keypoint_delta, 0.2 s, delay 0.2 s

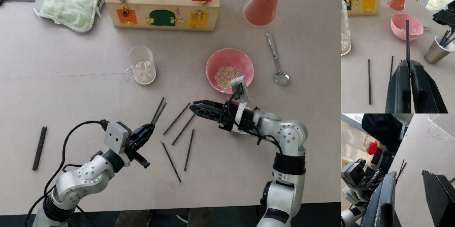R 51 672 178, -94 14 32, 27 88 40, 27. L -55 701 133, 66 30 69, 75 -31 -58, 3. Camera 860, -1 97 23, 100 1 0

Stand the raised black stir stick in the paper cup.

R488493505499481487491494485 L505491498506483499514481495
